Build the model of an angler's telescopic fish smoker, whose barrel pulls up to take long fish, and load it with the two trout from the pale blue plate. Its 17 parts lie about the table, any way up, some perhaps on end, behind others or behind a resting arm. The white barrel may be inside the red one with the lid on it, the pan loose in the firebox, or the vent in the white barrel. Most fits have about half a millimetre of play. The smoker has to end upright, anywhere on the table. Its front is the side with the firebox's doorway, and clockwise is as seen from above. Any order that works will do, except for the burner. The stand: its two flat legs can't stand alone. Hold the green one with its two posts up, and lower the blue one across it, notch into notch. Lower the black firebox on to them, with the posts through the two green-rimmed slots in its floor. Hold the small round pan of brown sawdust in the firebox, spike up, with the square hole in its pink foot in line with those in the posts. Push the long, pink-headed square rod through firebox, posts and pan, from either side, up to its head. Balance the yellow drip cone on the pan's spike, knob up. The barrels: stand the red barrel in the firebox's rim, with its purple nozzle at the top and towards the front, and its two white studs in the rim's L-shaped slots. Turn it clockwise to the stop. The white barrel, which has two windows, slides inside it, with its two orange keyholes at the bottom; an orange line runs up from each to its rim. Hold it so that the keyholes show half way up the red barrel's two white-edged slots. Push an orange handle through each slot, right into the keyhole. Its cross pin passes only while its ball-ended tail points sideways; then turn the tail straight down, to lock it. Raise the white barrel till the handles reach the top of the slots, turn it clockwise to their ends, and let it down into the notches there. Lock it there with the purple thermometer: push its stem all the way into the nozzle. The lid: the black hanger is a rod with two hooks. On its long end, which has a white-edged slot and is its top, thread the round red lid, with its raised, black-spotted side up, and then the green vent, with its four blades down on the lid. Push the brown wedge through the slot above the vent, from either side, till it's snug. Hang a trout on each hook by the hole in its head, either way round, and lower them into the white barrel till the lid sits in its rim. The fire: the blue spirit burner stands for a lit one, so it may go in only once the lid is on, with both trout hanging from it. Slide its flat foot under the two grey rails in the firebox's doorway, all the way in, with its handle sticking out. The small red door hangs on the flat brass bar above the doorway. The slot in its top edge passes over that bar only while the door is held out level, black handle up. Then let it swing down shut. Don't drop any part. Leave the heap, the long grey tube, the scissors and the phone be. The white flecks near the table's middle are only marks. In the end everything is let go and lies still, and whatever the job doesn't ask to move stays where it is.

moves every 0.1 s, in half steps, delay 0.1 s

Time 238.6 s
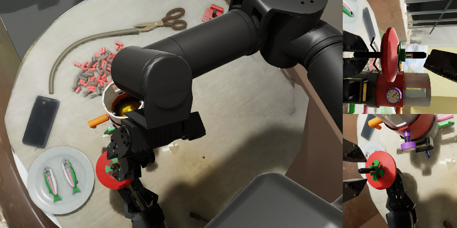C578 R471698262468594487536500407032e547637314 L468728264446500584584500554011e464682158

R494486508511494483500e448410496
R497492505504496491500e475436501
R496494512
R500498504
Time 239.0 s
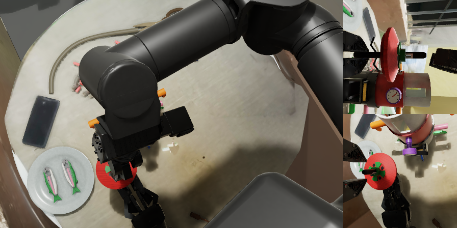C578 R471696263475596490539500408032e539626313 L468728264446500584584500554011e464682158

hold
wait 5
R497510501
R496518500
R496514496e496486500
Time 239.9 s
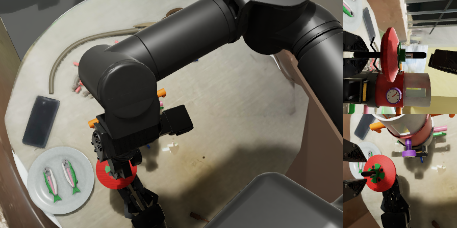C578 R470698263476597490538500408032e539625313 L468728264446500584584500554011e464682158

R496510494e495476502
R496510503
R498514504
R496514498
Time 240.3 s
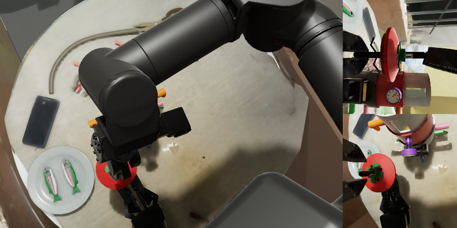C578 R469700263475596491539501408032e539623313 L468728264446500584584500554011e464682158

R497510496e496480500
R498508495e495474502
R498506504
R499506502503498499468
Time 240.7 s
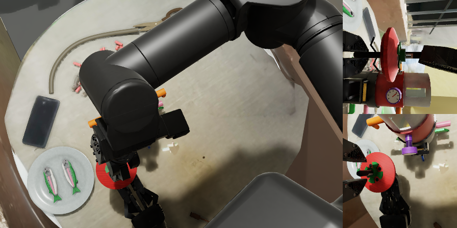C578 R469702263476597490539501408032e538622314 L468728264446500584584500554011e464682158

R498504499500498500468
R498500499500498500477
R498500499500500500489
R498500499500500500489
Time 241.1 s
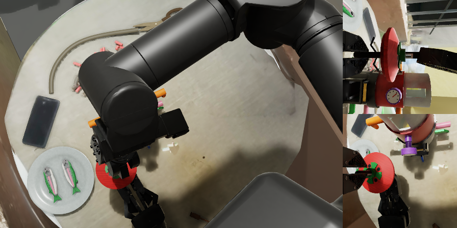C578 R469702263476597490539501408012e538622313 L468728264446500584584500554011e464682158

R498500499500500500489
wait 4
L500500500500500500522
L500500500500500500522
L500500500500500500518
L500500500500500500507
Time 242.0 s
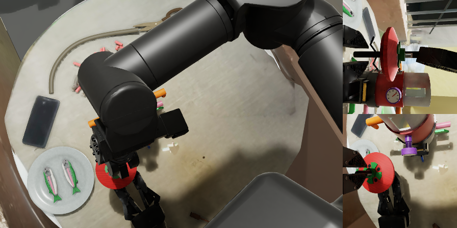C578 R469702263476597490539501408012e538622313 L468728264446500584584500554030e464682158

hold
hold
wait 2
R493492505500508500490 L507502486
R485486513499516502490 L515502474
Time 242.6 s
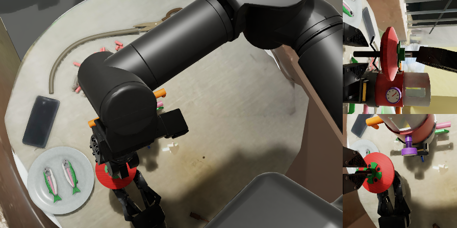C578 R468702263476597491537500407012e538621313 L468727263446499584584500554031e464681157

R474478525499526502490 L529504456498502499500
R469472531500534500490 L538502447496506500500
R465470534500536500490 L541504462493516501500e496480458
R467472530499536502490 L538504483489526504500e481476462
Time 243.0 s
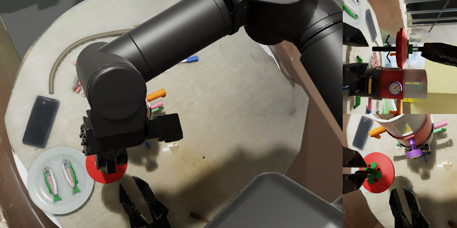C578 R461696268473596496513500401012e538617314 L477727255454502589589502546031e462678151

R470474528499536502490 L528502494486530506500
R472472529500536500490 L523500498486534506500
R473472531500536500490 L525498504486534506500
R471472530500536500490 L522500504486534506500
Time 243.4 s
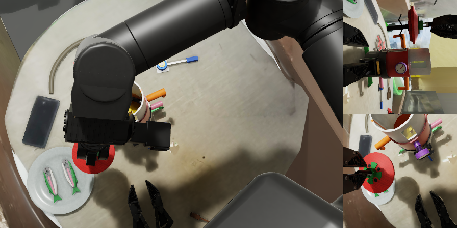C578 R456691273473596502490499401012e538615314 L482728255474509596596509525031e456673147

R474472530498534499490 L523500503487534507500
R474470530500534500490 L520502501487534509500
R477470533500536500490 L521502502485534508500
R477470533500536500490 L519502503485532508500
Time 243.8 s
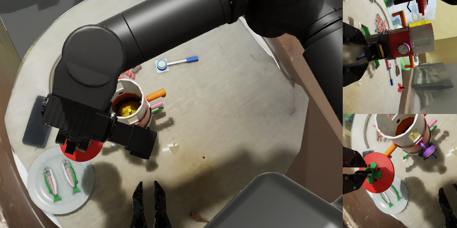C578 R451685280475596509461499408012e537613313 L488729256501520598599516495031e445664145

R479468538500536500490e498502499 L518504500487532507500
R479466537500536500490e496504498 L518504500487534507500
R482468536498536499490 L517506497487534509500
R483468538498534499490 L517504497487534507500
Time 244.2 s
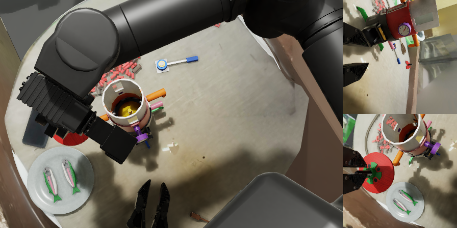C578 R447678288479597516438499421012e536612313 L493730255525530592593519469031e438658146

R483466543500534500490 L517508493487534507500
R484466546501536498490 L517508493489532508500
R489472535501528498490 L518510491489532508500
R491478527500520500490 L518510491487534507500
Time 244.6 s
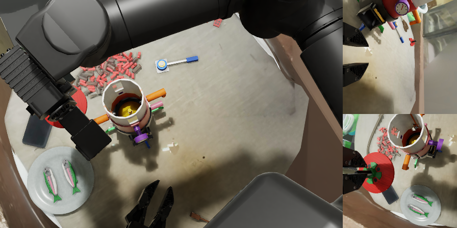C578 R444673296484597520422500437012e535610312 L498732253545539580581519445031e434654147

R496488513500510500490 L516510490487534507500
R500494504e503476499 L516508490489534508500e492496507
R500498500e503474499 L515510487492534507500e496502509
R502496505 L514510489492534507500
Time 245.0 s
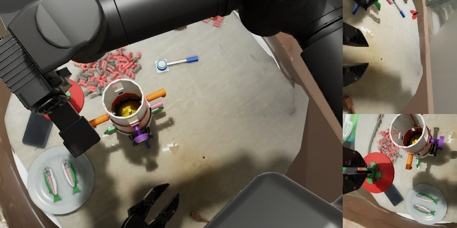C578 R444672297485597521421500439012e535608312 L503734250560547565565517426031e432653150

L514512489490534506500
L512510490492534507500
L513512488492534507500
L513514487492534507500
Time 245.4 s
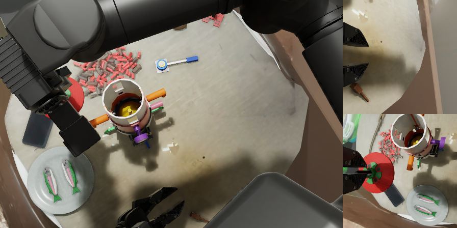C578 R444672297485597521421501439012e535606311 L507736246574554540540514409031e430655156

Re503484499 L512514486492536507500
Re503482499 L510514485492536507500
R500498504 L508512488495534506500
L508512488495534506500
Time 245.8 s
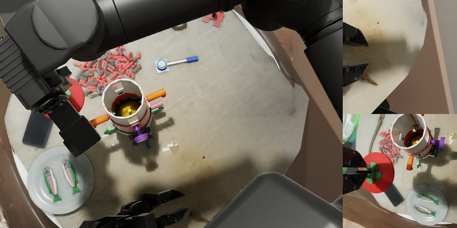C578 R444672297485597521421501439012e535605311 L510739242579559517514509401031e430658164

L504512487493536505500
L504510488495536506500
L499508497497520505500
L499506497496520503500
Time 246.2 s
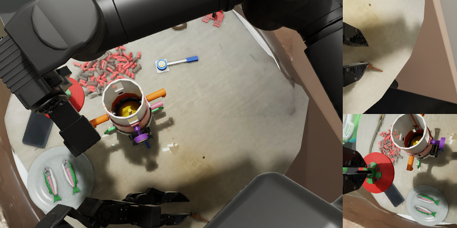C578 R444672297485597521421501439012e535605311 L511740240579562500494507400031e430661172

L497510487494528504500
L499506497498520504500e509514527
L494506495497522505500e511514532
L493508492493532505500
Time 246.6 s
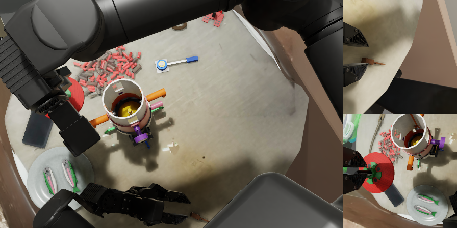C578 R444672297485597521421501439012e535604311 L511742237574564480473502404031e432664180

L491506500496528504500
Re503488499 L490504502498520504500
Re503488499 L492504498499510502500
hold
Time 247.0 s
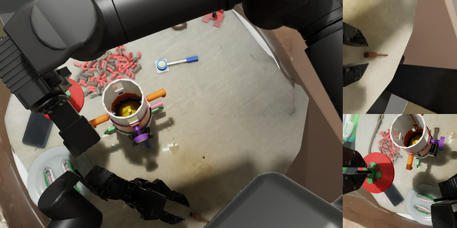C578 R444672297485597521421500439012e535604311 L510742237570565470461500408031e433665185

hold
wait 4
L506508496496500491500
L514514494491500482500
L519522489489500481500
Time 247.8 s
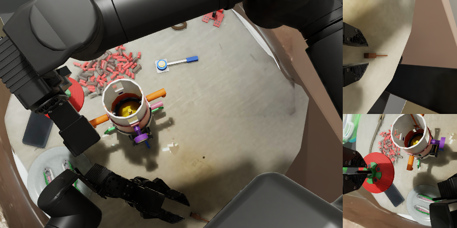C578 R444672297485597521421500439012e535603311 L511744236575558468461500408031e436668188

L521524490489500481500
L515518492493500487500
L513514491496498494500
L513508491
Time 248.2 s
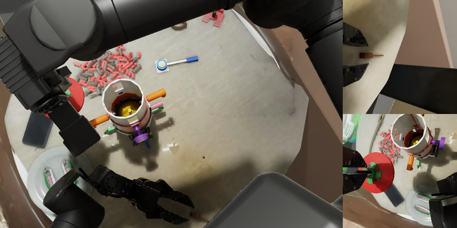C578 R444672297485597521421500439012e535603311 L514747235580550467461500408031e440671191

L515508492
L514506494
L512506495
L512506495
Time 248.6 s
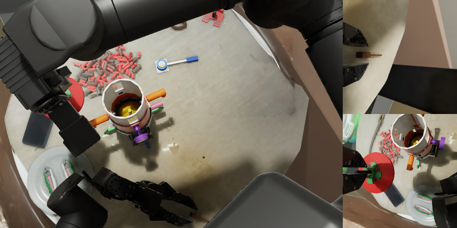C578 R444672297485597521421500439012e535603311 L516748234580550467462500408031e441672190

L512508495
L509506496500500500468
L504502497500500500468
L503500499498500499477
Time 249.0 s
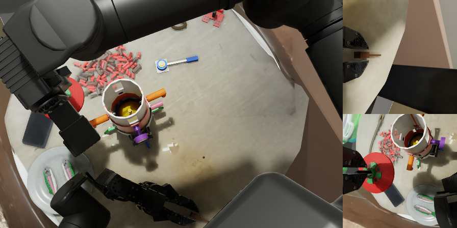C578 R444672297485597521421500439012e535603311 L517749234580550467462500408011e442672190

L503500499498500499489
L503500499500500500489
L502500496500500500489
hold
